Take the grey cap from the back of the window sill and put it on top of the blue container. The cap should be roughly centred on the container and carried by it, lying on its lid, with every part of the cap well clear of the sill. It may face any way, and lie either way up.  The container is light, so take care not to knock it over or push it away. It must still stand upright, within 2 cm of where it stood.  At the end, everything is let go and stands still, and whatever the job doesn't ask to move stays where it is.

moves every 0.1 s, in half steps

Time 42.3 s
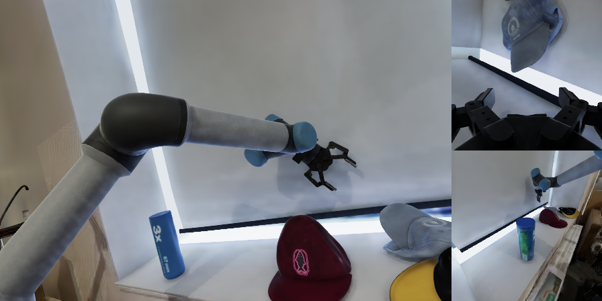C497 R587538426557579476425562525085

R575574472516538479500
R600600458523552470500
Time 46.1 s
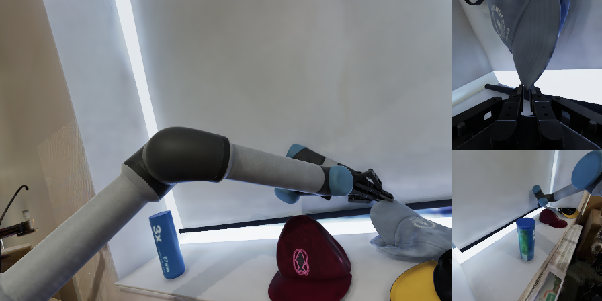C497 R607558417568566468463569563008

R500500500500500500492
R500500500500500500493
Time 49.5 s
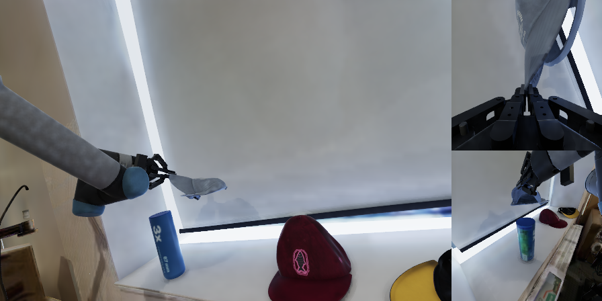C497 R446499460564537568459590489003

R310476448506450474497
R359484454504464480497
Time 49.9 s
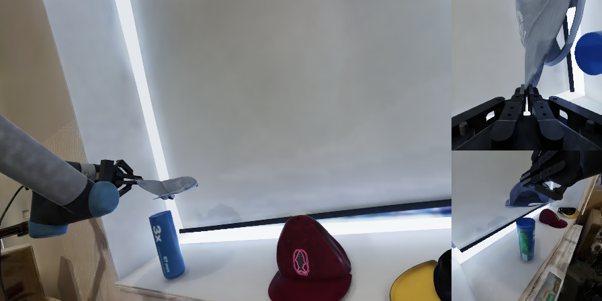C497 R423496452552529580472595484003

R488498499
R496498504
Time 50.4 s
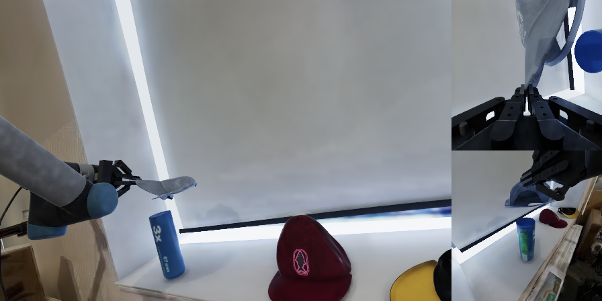C497 R422496452551528581473595484003

hold
hold
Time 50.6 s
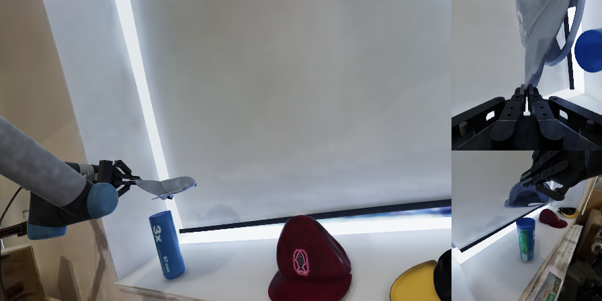C497 R422496452551528581473595484003

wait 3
R483516509
R446554520503504494497
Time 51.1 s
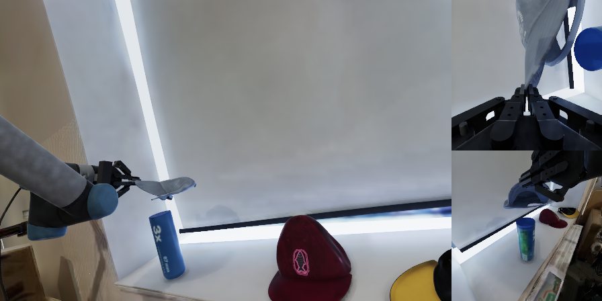C497 R420498453551528581473595485003

R410590524505506492497
R412588515505506490497
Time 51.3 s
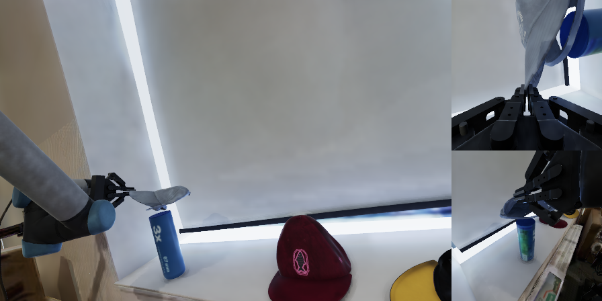C497 R412506455553525581476596486003

R451550504
R488514499
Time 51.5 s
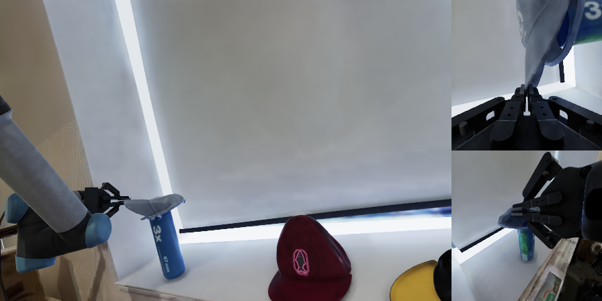C497 R407510456554524581477596487003

hold
R504498498
R504498496
R504498496
R502500498
hold
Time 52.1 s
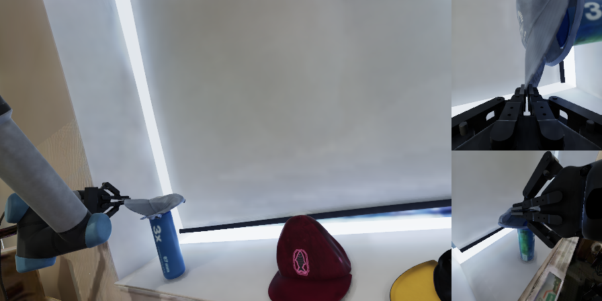C497 R408510455554523581477597487003

hold
hold
hold
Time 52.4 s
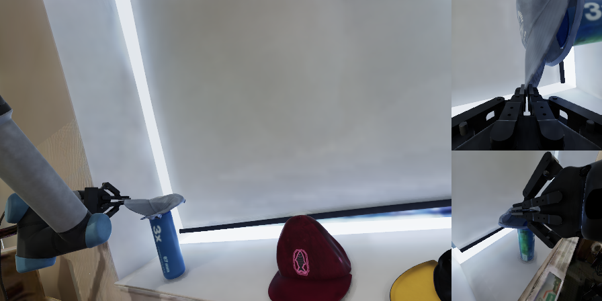C497 R408510455554523581477597487003

R500502498500500500540
R500502500500500500540
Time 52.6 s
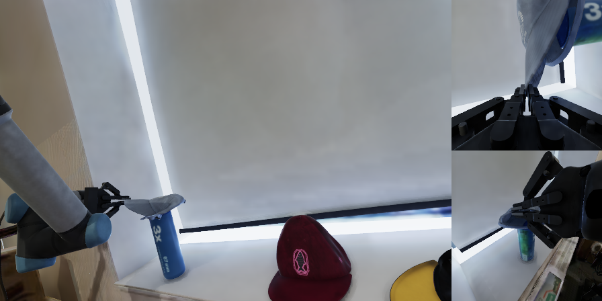C497 R408510455554523581477597488010

R500502500500500500540
R500502500500500500540
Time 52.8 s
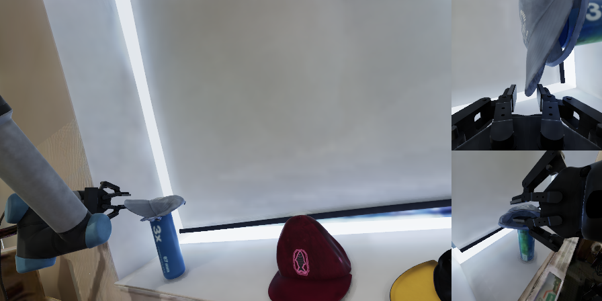C497 R408510455554523581477597488034

R500502500500500500540
R500502500500500500534
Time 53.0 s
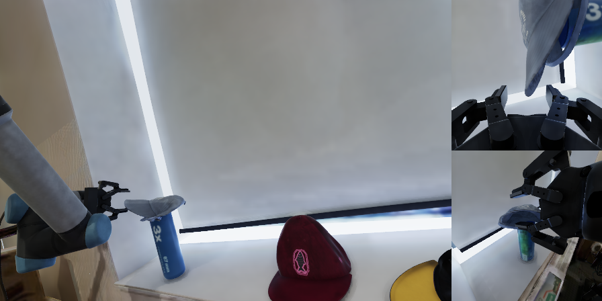C497 R408510455554523581477597488058

R500502500500500500522
R500500500500500500510
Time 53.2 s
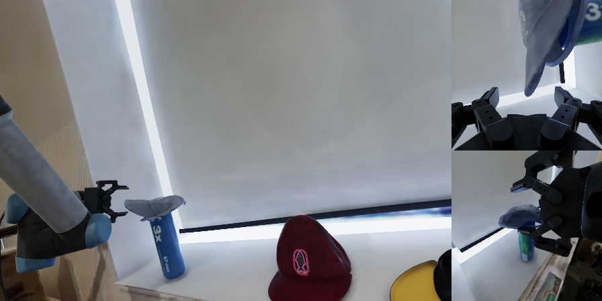C497 R408510455554523581477597488074

hold
hold
R476482470
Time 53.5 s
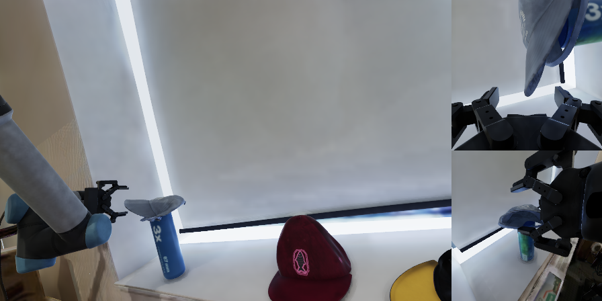C497 R408510455554523581477597488074

R435452410
R420440383
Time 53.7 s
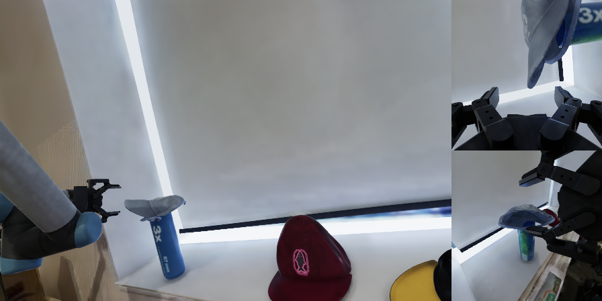C497 R402506447554524581477596487074

R447460419
R484486475
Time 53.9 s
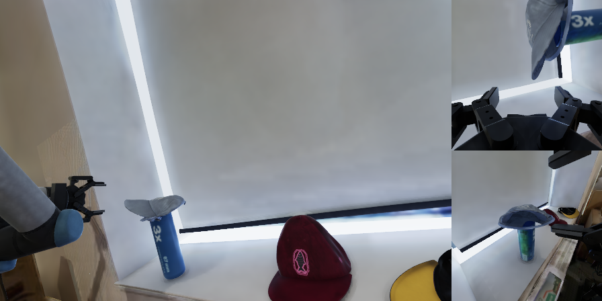C497 R397503440554523581477597488074

hold
hold
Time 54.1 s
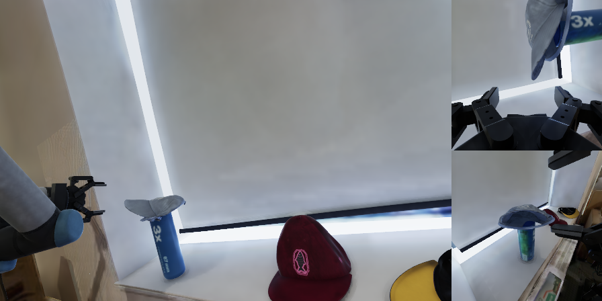C497 R397503440554523581477597488074

hold
hold
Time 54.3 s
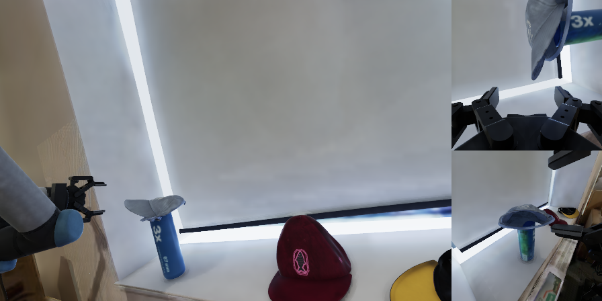C497 R397503440554523581477597488074

hold
hold
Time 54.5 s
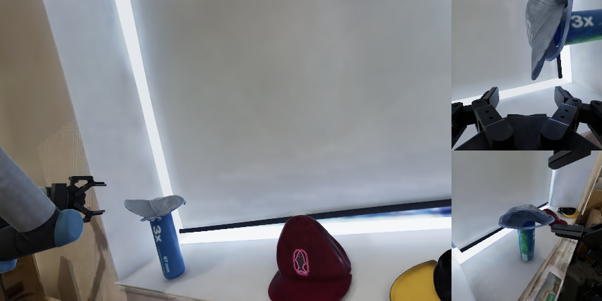C497 R397503440554523581477597488074

hold
hold
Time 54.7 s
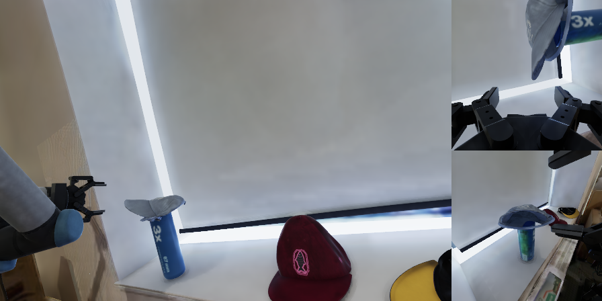C497 R397503440554523581477597488074

hold
hold
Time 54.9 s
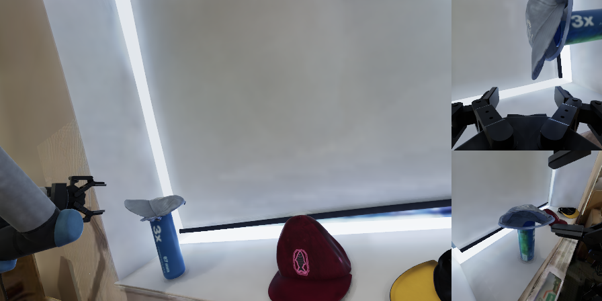C497 R397503440554523581477597488074

hold
hold
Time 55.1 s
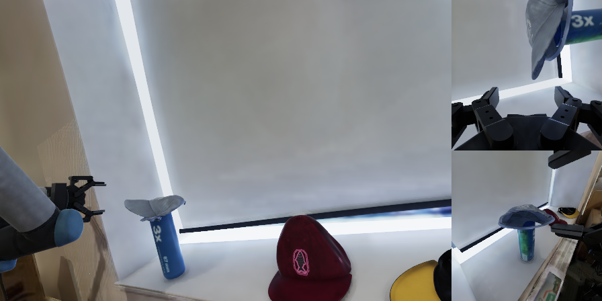C497 R397502440554523581477597488074

done
